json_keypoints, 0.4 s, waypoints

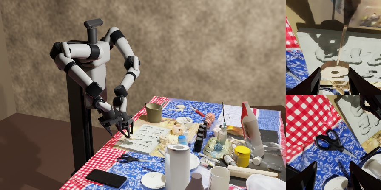R 321 -449 155, 20 24 -95, 63 71 31, 48. L 334 -297 62, 34 0 -94, 1 100 0, 40. Camera 883 -1672 832, -30 89 -34, 95 32 0
{"right": {"points": [297.5, -477.1, 269.4, 300.0, -472.9, 144.7, 342.9, -424.3, 165.8]}, "left": {"points": [292.9, -297.1, 174.6, 334.5, -267.2, 62.0, 334.0, -327.2, 61.8]}}

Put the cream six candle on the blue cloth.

{"right": {"points": [297.5, -477.1, 269.4, 299.3, -473.7, 144.4, 343.5, -423.6, 166.2]}, "left": {"points": [314.5, -177.5, 268.0, 355.9, -163.3, 155.8, 357.6, -183.2, 155.7]}}
